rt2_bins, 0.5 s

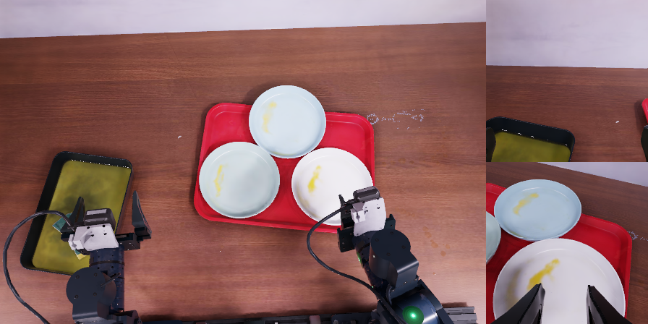R 242 -190 139, 91 13 -40, 19 -97 13, 27. L 244 268 182, 99 8 -7, 8 -100 -1, 96. Camera 29 28 902, 37 -1 -93, -4 -100 0

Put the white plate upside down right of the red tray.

0 128 150 110 92 182 123 186 128 128 128 128 128 128 0
